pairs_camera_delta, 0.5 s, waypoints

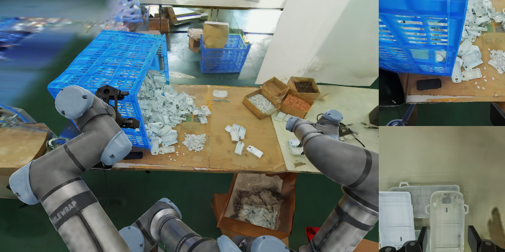R 686 146 1110, -2 63 78, -5 78 -63, 52. L -256 2 709, 1 18 98, 100 4 -1, 88. Camera 982, 2 -63 -78

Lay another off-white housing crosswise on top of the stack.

R: position x=-98 y=-84 z=-67 rotation rx=+1.5 ry=-16.2 rz=-20.9 grip=+11
